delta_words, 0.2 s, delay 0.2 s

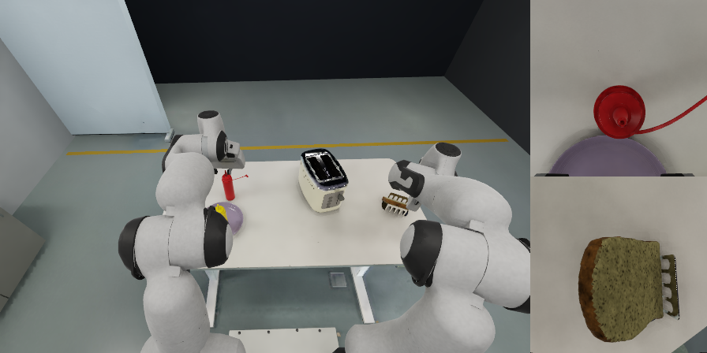R 571 788 616, 9 98 15, 50 -17 85, 78. L -194 749 720, 2 100 1, 100 -2 -7, 44. Camera 961, -1 74 68, 100 2 0

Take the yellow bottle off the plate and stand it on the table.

R right 0 close 1 L left 7 up 18 near 82 tipnear 1 cw 3 tipleft 1 close 1
